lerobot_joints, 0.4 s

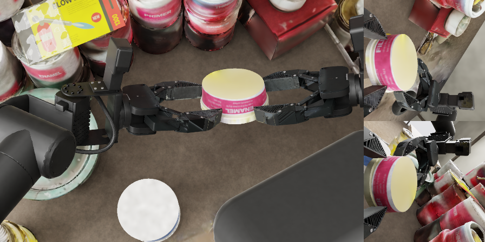R joints 27 -42 0 -116 -51 28 40, 322 -138 186, 37 86 -33, 63 -50 -59, 81. L joints -54 39 -87 -88 70 19 -41, 344 -60 187, -19 -92 -34, -81 -5 58, 78. Camera 105 100 1107, 24 -10 -96, -40 -92 0
{"right_j1.pos": 27.3, "right_j2.pos": -42.2, "right_j3.pos": -0.1, "right_j4.pos": -115.7, "right_j5.pos": -50.8, "right_j6.pos": 28.1, "right_j7.pos": 39.7, "right_grip.pos": 75, "left_j1.pos": -54.0, "left_j2.pos": 39.3, "left_j3.pos": -87.1, "left_j4.pos": -88.1, "left_j5.pos": 69.8, "left_j6.pos": 18.6, "left_j7.pos": -41.4, "left_grip.pos": 72}

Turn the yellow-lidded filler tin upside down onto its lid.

{"right_j1.pos": 22.8, "right_j2.pos": -46.2, "right_j3.pos": 6.0, "right_j4.pos": -119.8, "right_j5.pos": -39.5, "right_j6.pos": 29.2, "right_j7.pos": 35.0, "right_grip.pos": 69, "left_j1.pos": -56.4, "left_j2.pos": 38.0, "left_j3.pos": -87.9, "left_j4.pos": -90.9, "left_j5.pos": 54.9, "left_j6.pos": 19.2, "left_j7.pos": -41.1, "left_grip.pos": 69}
